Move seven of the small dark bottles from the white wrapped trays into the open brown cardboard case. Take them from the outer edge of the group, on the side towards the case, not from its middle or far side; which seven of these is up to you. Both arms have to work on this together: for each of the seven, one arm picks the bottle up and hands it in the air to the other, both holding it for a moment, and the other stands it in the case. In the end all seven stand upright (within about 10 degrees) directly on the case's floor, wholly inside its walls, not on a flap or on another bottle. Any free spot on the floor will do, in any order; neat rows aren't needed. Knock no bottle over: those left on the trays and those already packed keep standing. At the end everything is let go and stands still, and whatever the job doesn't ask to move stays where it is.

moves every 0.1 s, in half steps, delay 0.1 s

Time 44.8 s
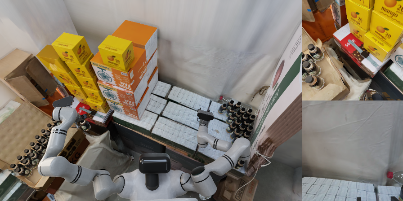C557 R593785415530545584594499467058e610725321 L390740374483591537590499544024e405670291

R560514522502534500500e475546530 L436502500498464502490
R560514520504534500500e473546527 L438500502500462500490
R561520516502536500500 L436502500498462500490
R555516516502532498500 L438504498498466500490
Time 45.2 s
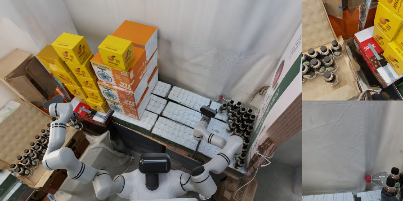C557 R607787419551542575583500444058e605733328 L377739374474591531574498567024e409669297

R545510517502526498500 L448506497498470500490
R535510512502522500500 L460506496498476500490
R525508509502518500500 L468504499500482500490
R519510508500514500500 L472502497500484500490
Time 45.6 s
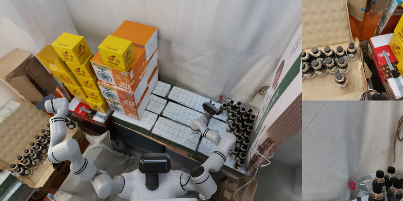C557 R618788422565540565571500429058e598737333 L368740374469591526560498580024e411670304

R518508506500512500500 L476502498500486500490
R514506505500508500500 L480502498500490500490
R510506505500506500500 L484502498500492500490
R506504505500506500500 L488502499500492500490
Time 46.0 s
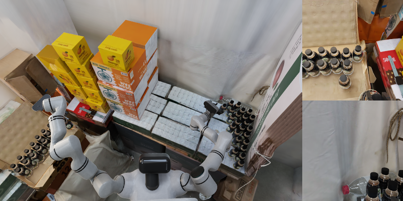C557 R622789423570540559564500424058e595738336 L364740374467591524553497585024e411671307

R504504504500506500500 L490502499498492500490
R506506505500506500500 L488502501498494500490
R510506505500506500500 L486502501500494500490
R502506504 L490502497
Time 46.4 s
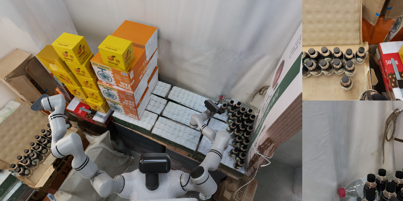C557 R625789424573539556560500420058e593739337 L361740374466592522549497587024e412672310

R496504502 L496502498
R494504501
R496502502
R496502502
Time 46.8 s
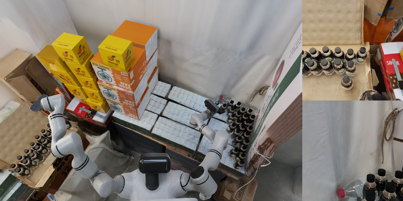C557 R625790424574539555560500420058e592740338 L361740374466592521548497588024e411673310

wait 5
R502504500 L491502505
R504506502 L483506508
R510512505 L469518513
R513518507 L458528518
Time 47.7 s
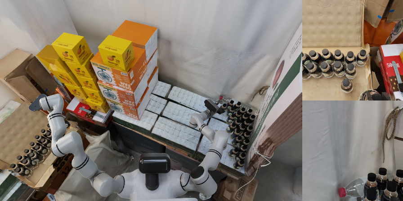C557 R625791425574539555560500420058e591740338 L358741375466591522548496588024e411674312

R515522510 L458542514
R515522510 L465554511
R515522510 L475562510
R515522510 L483568506
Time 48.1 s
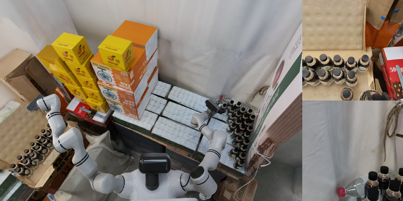C557 R628795427574539555560500420058e590742338 L350749379466591522548497588024e408680318

R515524510 L494570503
R515522512 L496568504
R513522511 L498568500
R511520511 L500570500
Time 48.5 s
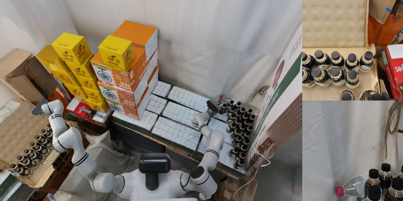C557 R631799429574539555560500420058e587745339 L348763379466592522547497588024e406682319

R511520511 L500568500
R511520511 L500564500
R507516509 L500548498
R503510506 L502534500
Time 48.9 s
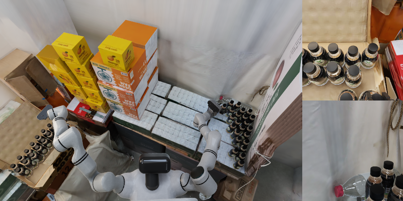C557 R634803431574539555560500420058e584747340 L348775379466592521547497588024e405684320

R502504504502500500460 L502516502500498500523
R500500500500500500460 L502506500500498500523
R500500500500500500460 L502502500500500500519
R500500500500500500460 L502502498500500500505
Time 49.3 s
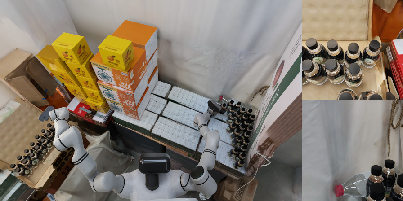C557 R634804431574539555560500420041e583748340 L348778380465591521547497588043e405685321

R500500500500500500460
R500500500500500500460
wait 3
R500480500 L500486500
R498458500 L500470500
